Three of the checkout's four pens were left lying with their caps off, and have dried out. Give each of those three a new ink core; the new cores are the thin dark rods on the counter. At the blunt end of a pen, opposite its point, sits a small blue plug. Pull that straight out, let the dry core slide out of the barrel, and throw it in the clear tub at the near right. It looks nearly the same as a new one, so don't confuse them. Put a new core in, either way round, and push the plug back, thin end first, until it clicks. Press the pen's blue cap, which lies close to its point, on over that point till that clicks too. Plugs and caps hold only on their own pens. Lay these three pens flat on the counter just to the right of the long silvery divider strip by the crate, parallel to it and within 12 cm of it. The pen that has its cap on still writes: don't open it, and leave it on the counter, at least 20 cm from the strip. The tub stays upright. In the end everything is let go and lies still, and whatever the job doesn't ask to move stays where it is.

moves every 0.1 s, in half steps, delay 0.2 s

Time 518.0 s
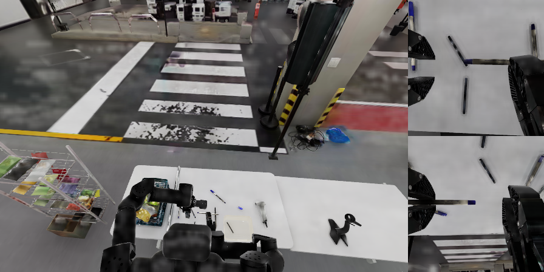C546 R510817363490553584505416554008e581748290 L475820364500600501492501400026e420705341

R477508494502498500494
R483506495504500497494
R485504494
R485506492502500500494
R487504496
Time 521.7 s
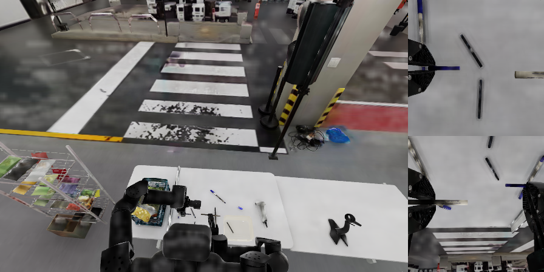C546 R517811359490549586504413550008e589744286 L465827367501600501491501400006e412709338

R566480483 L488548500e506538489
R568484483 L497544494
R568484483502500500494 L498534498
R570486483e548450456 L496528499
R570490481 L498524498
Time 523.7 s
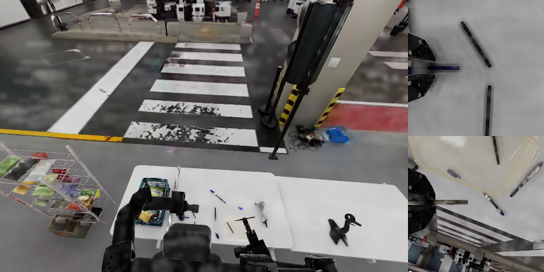C546 R570801350488545589455418536008e617707263 L462842366499600500493500400018e415719335

R506504497503478457494 L510470496
R510508496506476446494 L517472495502482498500e493510495
R506504499505480455494 L509486494502484500500e495516493
R510508498507472440494 L522482486500478498500
R504504499511456417494 L522480484500468500508
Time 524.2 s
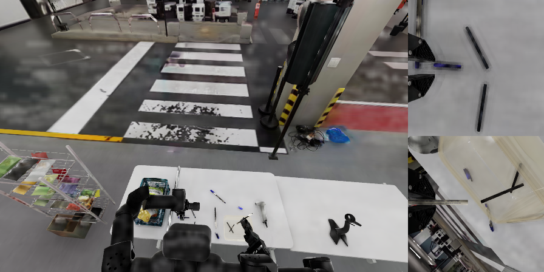C546 R570802349489546588420443520008e616709264 L464835365499600500503500400018e413719335

R514506500511452403494 L529480481500464498508
R519504503507476444494 L528484483499462496506
R514496510504496485494 L526488484499460496500
R503498506 L526490484500460498500
R503498504 L525492480498460498500e515536481
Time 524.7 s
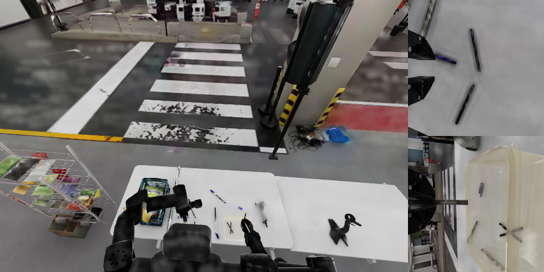C546 R570803348489546588401493491008e617707264 L468831361499600501534501406025e415727331

R502498502 L525494480497460496500e511528482
L515494494502462500500
L520498485500460498500
L521500480497460496500
L519502481498460498500e490514485
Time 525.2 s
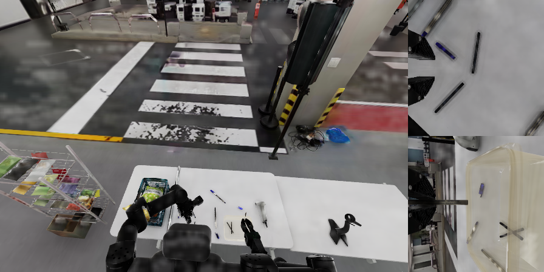C546 R570802349489546588401493491008e617707264 L474829357499600501564501423025e417736326

L520502483498460500500e484508488
L510502486500464502500
L514504484500464500500
L517506481500462500500
L521506478500462500500
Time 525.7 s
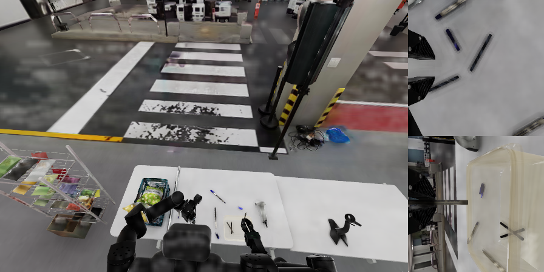C546 R571802349489546588401493491008e617707264 L478829353499600500587501451025e415742320

L523508476500462498500
L521512478500464498500e489514480
L514508484500478498500e489500496
L505512491500492500500
L505514495500494500500
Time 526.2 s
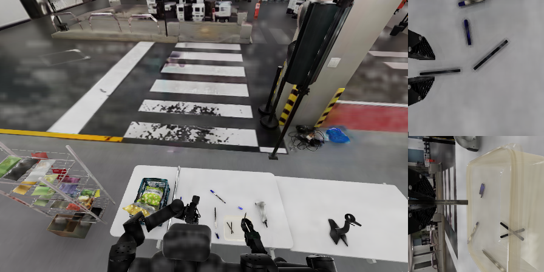C546 R571802349489546588401493491008e617707264 L483831348500600500598500479025e414747314

L505516495
L507514493500496500500e501496506
L505514495e500492510
L502512498500496502500
L504512497
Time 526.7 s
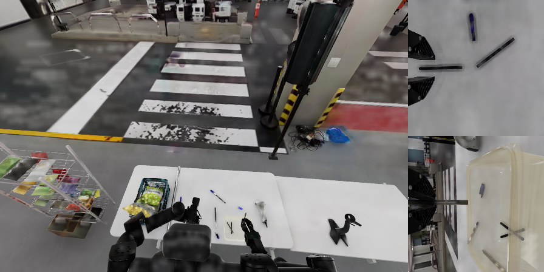C546 R571802349489546588401493491008e617707264 L485834347500600500599500483025e414747314

L504508497
L502504498
hold
hold
hold
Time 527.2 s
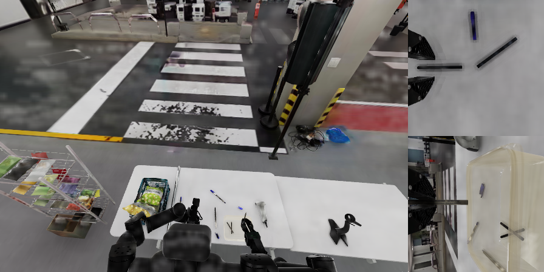C546 R571802349489546588401493491008e617707264 L485836346500600500599500485025e414747314

R500500500494522541494 L500508498500498500492
R500500500490542580494 L497514496500496498492
R491502493489548595494 L495524495500498500493
R489502492489542585494 L494528499
R487496496495528556494 L498518498
R488494502494526554494 L500514498
R492498501495522545494 L500508500e497492509
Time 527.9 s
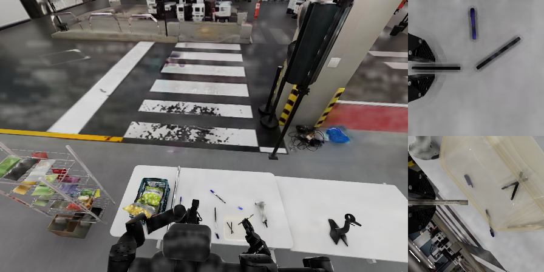C546 R572803349490546588427436525008e616709264 L484840346500600500599500486018e415748314

R490492504496524553494 L498512498e500492510
R492496499495522545494 L496508503
R495490505496528553494 L494506503
R492494503497522545494
R495490507495530557494 L498502502
